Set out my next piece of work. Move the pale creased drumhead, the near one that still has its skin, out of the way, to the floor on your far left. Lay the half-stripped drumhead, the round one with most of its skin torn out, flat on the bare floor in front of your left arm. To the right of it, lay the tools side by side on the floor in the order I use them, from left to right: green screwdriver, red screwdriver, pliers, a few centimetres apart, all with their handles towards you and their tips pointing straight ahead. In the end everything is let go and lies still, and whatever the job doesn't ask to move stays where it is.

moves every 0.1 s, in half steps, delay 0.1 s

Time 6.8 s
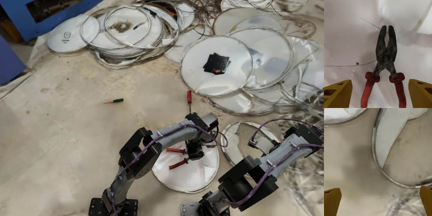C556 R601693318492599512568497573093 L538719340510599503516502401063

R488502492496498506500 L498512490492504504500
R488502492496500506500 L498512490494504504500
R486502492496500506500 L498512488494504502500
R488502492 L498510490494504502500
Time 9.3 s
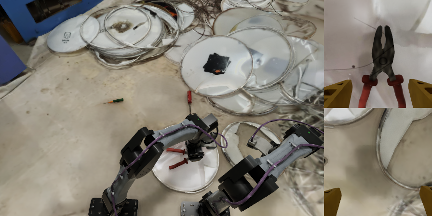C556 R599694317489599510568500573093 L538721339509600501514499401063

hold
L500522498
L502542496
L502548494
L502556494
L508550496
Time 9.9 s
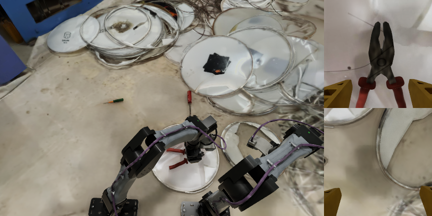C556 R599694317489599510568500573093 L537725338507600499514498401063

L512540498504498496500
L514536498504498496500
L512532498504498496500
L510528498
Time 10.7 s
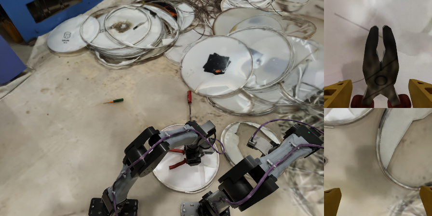C556 R599694317489599510568500573093 L538733338508600500513499401063

L504520496502498498480
L504514496502498498491
L502514494
L500514494
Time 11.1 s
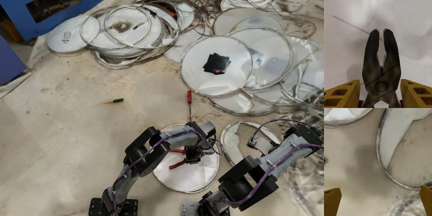C556 R599694317489599510568500573093 L538734338509600500512499401043

L500514494
L500512494500498500460
L500510494500498500460
L500510494500498500465
L500510494500498500465
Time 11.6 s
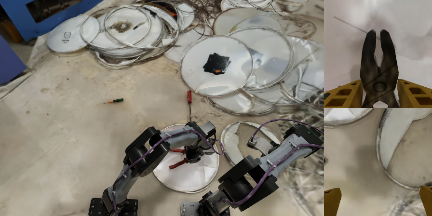C556 R599694317489599510568501573093 L538734339509600501512500401036

L500510494500498500465
L502510494
L502510494
L500510494
L500510494
L500510494
L500510494
L500510494
L500510494
L500510494
L500510494
L500480494
L502450496
L504422498502498498490
L506392500
L508370504504498492490
L504384506506496492490
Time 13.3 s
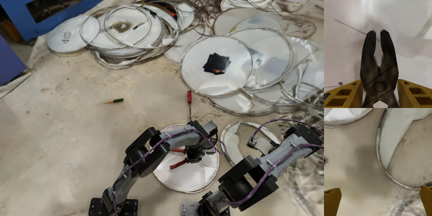C556 R599694317489599510568501573093 L540730338508600500512499401036

L478384511504492494490
L454378517504488496490
L445370523504486496490
L429386534504482496490
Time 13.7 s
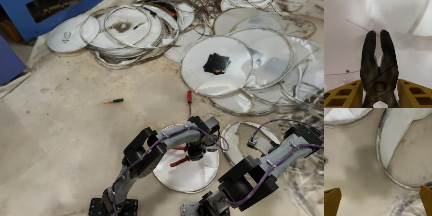C556 R599694317489599510568501573093 L538723338507600499514498401036

L413408540504480496490
L399434538502478500490
L393446534500478502490
L395450534500480502490
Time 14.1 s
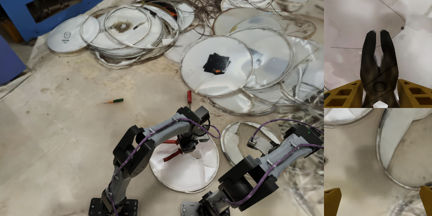C556 R599694317489599510568501573093 L528716344508600500525498403036

L401446538504482498490
L427444526506488496490
R494508498502498496500 L427442524506490496490
R486518494504496492500 L425442528506488496490
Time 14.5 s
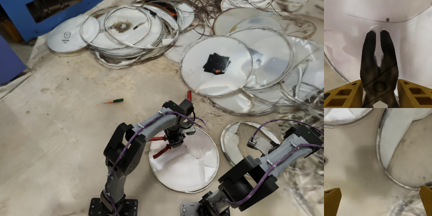C556 R599694316489599509568501573093 L515715350506600500536497407036

R482522494506494486500 L409444534504486498490
R498508502510494482500 L423446526504488498490
R498520502510492482500 L423444524506488498490
R488542500508490486500 L424444520506490498490
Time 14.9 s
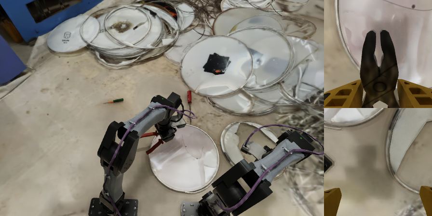C556 R594698313488599509568501573093 L505714357507600500545497411036

R472560491504488490500 L413442526506486498490
R488540500506488488500 L424444520506488500490
R492538506508486486500 L425442524506488500490
R488546506508486484500 L427438528508490498490
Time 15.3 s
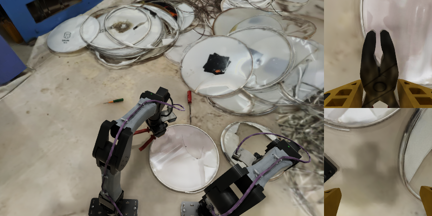C556 R587706309487599507566503575093 L495713362507600501552497415036

R472560497506484488500 L421432538510488498490
R486542502506488488500 L433432536510490498490
R498546512508488486500 L433438538510490498490
R500556518510488484500 L431450534506490500490
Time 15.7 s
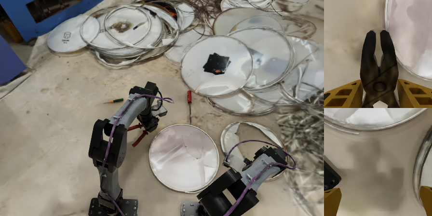C556 R580715306486599506562504578093 L486710368508600503559498419036

R490574516508486486500 L419460536502486502490
R500552518510488486500 L431466530500488502490
R509536530512486486500 L429470528500490502490
R513528540512482486500 L425466526500490502490
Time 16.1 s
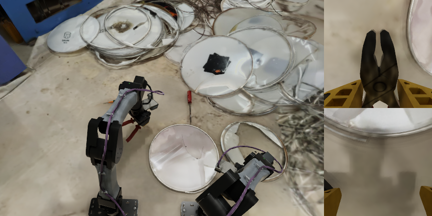C556 R575726305485599505558505581093 L476709374508600505566499425036

R503532542510478488500 L415460534500486502490
R503526534508484492500 L429460526502488502490
R503518530506486494500 L429462524502488502490
R505508528506488496500 L432464518500490502490
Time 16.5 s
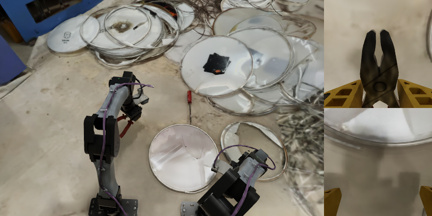C556 R573729308487599506551502586093 L467708379507600506572499430036

R503506526506488496500 L431464522500490500490
R501504524504490498500 L429464522500490500490
R505504522506490498500 L448466509500494500490
R504504522504490498500 L462468505500496500490
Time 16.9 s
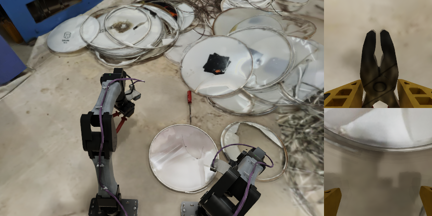C556 R573730310487599505548502588093 L457707385507600506577499436036

R504502522506490498500 L468470501
R503502524506490498500 L466470505500496500490
R503502524506490498500 L464472505
R503502524506492498500 L464472503502496502490
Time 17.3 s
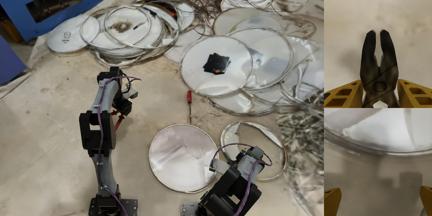C556 R572731310486599504545503589093 L454707386507600506578498438036

R503500524506492498500 L468470501
R505500524506492498500 L468470503502496502490
R505500524506492498500 L468470505
R505500522506494498500 L470470501
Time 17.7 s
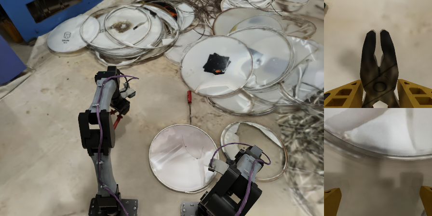C556 R571731310486599503543503590093 L452708387507600506579498439036

R507498522508494496500 L474470497
R509498522508494496500 L480468494
R509498522508494496500 L482468494
R509498522508494496500 L482468494
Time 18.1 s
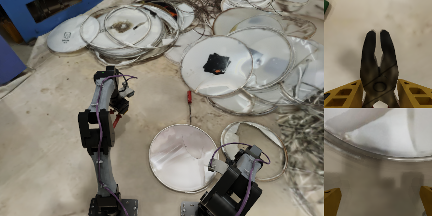C556 R570731310485599503543504590093 L451708388507600506580498440036

R509498522508496496500 L482468494
R509498522508496496500 L482468494
R510498520506496498500 L482468494
R508498518506496498500 L482472496
R508498518506496498500 L488478496
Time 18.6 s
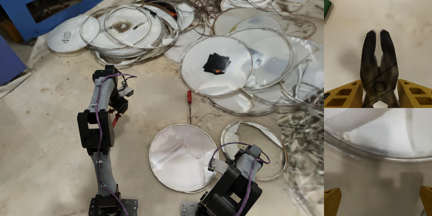C556 R571731311486599503542503591093 L450707388507600507580499440036

R508498518506496498500 L492484494
R508498518506496498500 L494486496
R508498518506498498500 L494486496
R508498518506498498500 L494486496
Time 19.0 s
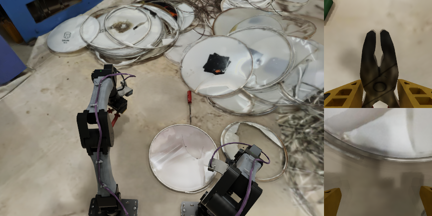C556 R571731311486599503542503591093 L449706388507600506580498440036

R508498518506498498500 L494486496
R508498518506498498500 L494486498
R508498518506498498500 L494486498
R508496516506498498500 L494486498
R506496514 L494486498
R506494512 L494486498
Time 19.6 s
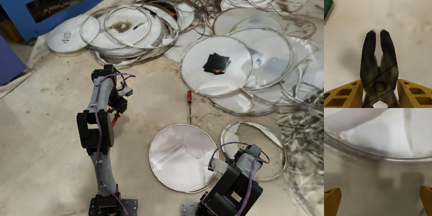C556 R571731312486599504541502591093 L449706388507600506580498440036

R504496510 L494488498
R502496508 L494488498
R502496508 L494488498
R502496508 L494488498
R502496508 L494490498
R502496508 L494490498
R502496508 L494490498
R502496506 L494490498
R502498504 L494490498
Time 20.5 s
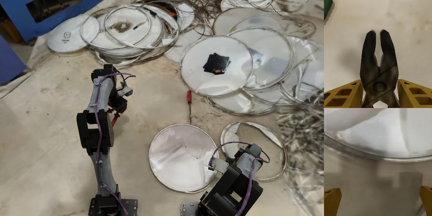C556 R571731312487599505541501591093 L449706388507600506580498440036

R500498502 L496490498
L498490500
L498490500
L498490500
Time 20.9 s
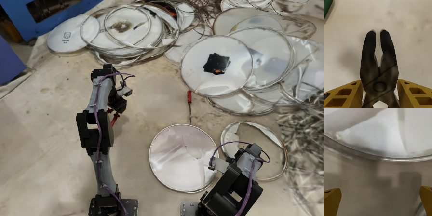C556 R572731313487599506541500591093 L448705388507600506580498440036

L498490500
L498492500
L498492500
L498492500
L498492500
L500492500
L500492500
R498508508 L498492500
R496514516 L498492500
R493520524 L498492500
R497520530 L500492500
R499520532 L500492500
